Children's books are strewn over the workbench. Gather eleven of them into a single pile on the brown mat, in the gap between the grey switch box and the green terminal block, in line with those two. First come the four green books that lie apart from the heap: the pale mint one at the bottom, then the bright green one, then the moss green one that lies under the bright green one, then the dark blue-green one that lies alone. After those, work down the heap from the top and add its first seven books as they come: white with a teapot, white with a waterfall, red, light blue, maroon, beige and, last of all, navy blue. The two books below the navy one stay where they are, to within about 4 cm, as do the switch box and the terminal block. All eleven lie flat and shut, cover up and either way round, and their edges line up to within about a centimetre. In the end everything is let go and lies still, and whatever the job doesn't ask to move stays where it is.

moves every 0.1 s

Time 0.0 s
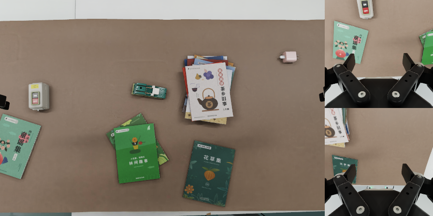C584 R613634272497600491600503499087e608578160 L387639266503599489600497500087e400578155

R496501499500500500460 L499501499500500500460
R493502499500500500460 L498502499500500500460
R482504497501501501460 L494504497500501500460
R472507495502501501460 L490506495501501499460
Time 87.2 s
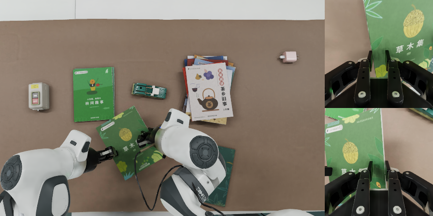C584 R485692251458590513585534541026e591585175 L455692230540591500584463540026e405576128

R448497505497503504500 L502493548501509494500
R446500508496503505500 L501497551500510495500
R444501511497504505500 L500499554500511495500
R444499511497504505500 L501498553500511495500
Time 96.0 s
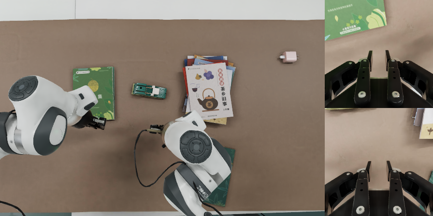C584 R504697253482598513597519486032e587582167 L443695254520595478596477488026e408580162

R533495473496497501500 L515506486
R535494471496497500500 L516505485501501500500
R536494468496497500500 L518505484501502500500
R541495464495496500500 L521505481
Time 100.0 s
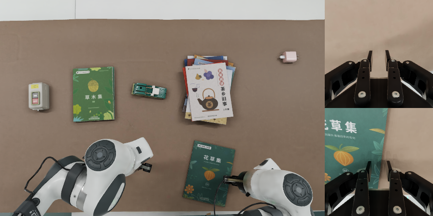C584 R567710203487598485598511486032e611576124 L478702219514597479595481476026e412577147

R497502500499498504500 L506507502
R498501500 L504503502
R500501500 L502499502
R500500500 L501496503
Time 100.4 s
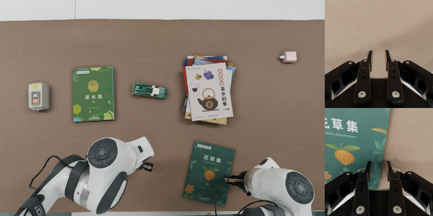C584 R567711203484597484598514488032e611576125 L480704219515596478595479476026e413577149

L500496502
L499497501
L498498500
L498499499
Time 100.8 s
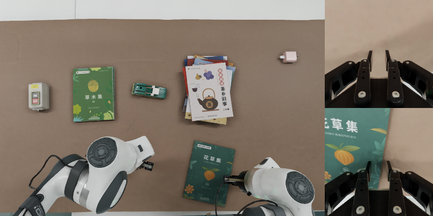C584 R567711203484597484598514488032e611576125 L480704220516596478595479475026e413577149

L499499498
L499499498
L499499498
L499499498
L499499498
L499499498
hold
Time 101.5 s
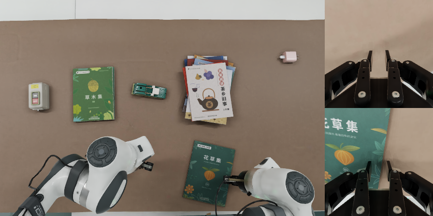C584 R567711203484597484598514488032e611576125 L480704219515596478595479475026e413577149

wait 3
R499500500
R498503500
R498506499
R498509499
R499512498
R500515497
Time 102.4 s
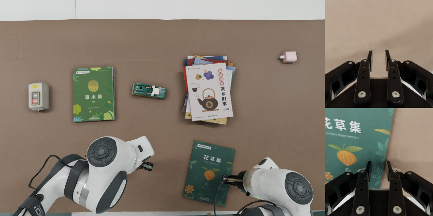C584 R566711204483597485598515488032e611576126 L480704219515596477595479475026e413577149

R501517497
R501517497
R501517497
R501516497
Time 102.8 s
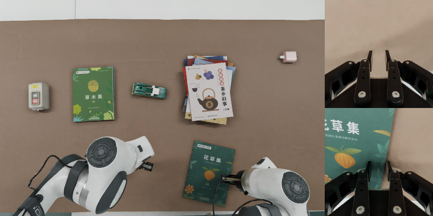C584 R565713204483597485598515487032e610576128 L480703219515596478595479475026e413577149

R500500500500500500500
hold
R500495500
R500495500
R500495499
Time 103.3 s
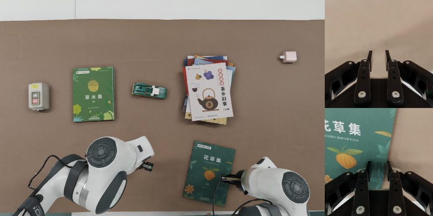C584 R565713204483598486598515487032e610576128 L480703219515596478595479475026e413577149

R501496498
R502497497
R502497497
R503497496
R504500495
R505502494498499499500
R505504494
R505507494
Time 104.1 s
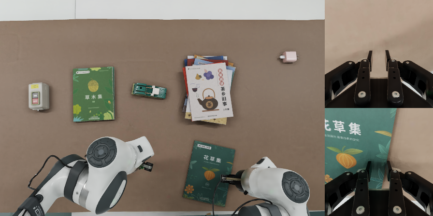C584 R565713204483597485598515487032e610576128 L479703219515596477595479475026e413577149

R505510494
R501511495
R498511497
R494511498
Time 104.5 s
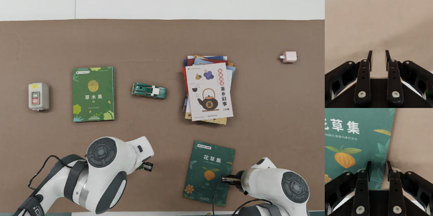C584 R565713203483597485598515487032e610576128 L479703219515596477595479475026e413577149

R491511499
R488511501
R485513502
R484513503
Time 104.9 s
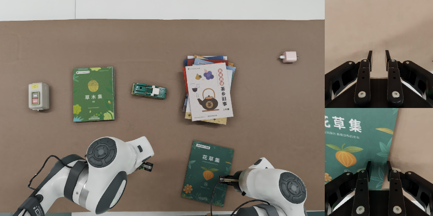C584 R563713203483597485598516488032e610576129 L479703219515596477595479475026e413577149

R484512504
R484513503
R484511504499500497500e484498521
R480512504
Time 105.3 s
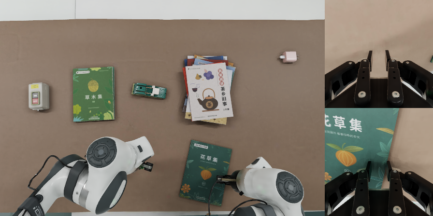C584 R561713204482597485598516489032e610575130 L479703219515596478595479475026e413577149

R478514504499500497500e480498527
R475516505499500497500
R478512506499501497500
R477515505498501497500e479498529
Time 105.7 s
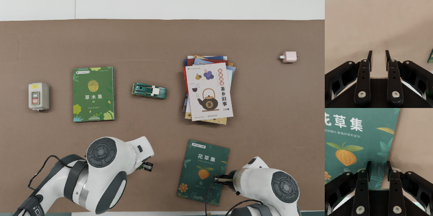C584 R558713204483597485598516490032e609575131 L479703219515596478595479475026e413577149

R474516506498501497500
R476517506
R482519505
R485520504
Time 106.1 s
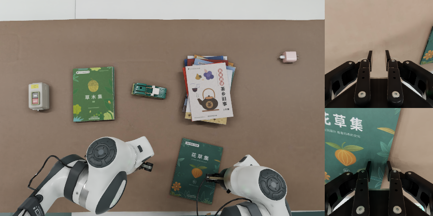C584 R552713205484597485598515491032e606575135 L479703219515596478595479475026e413577149

R486520503
R485521501
R484523501
R484520501e483501527
